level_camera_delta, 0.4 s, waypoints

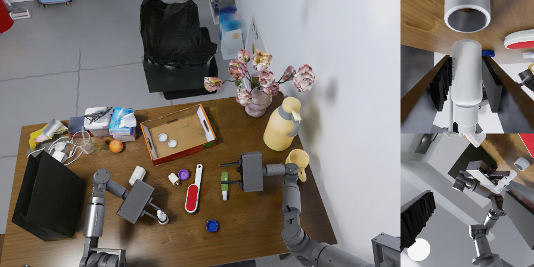R 75 1223 492, -100 0 -8, 6 64 -76, 70. L -199 1308 337, 80 47 -37, 42 0 91, 27. Camera 1381, -2 87 49, 100 2 0

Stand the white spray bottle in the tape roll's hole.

R500500500500500500499 L499505501500500501494
